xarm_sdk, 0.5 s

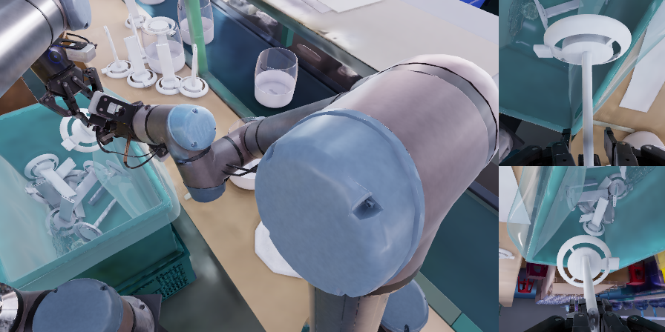R 401 299 263, 51 75 -41, -83 56 0, 11. L 421 331 259, -22 -36 -91, 84 -55 1, 39. Camera -112 13 749, 60 -6 -79, -6 -100 4
right.set_servo_cartesian([400.6, 299.2, 263.5, 179.9, 65.7, -124.3])
right.set_gripper_position(107)
left.set_servo_cartesian([420.8, 331.3, 259.1, 179.2, 25.0, 56.6])
left.set_gripper_position(381)

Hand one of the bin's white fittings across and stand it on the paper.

right.set_servo_cartesian([430.0, 254.2, 258.1, 178.1, 57.1, -127.4])
right.set_gripper_position(2)
left.set_servo_cartesian([458.0, 433.9, 241.3, 179.0, 16.9, 54.2])
left.set_gripper_position(377)
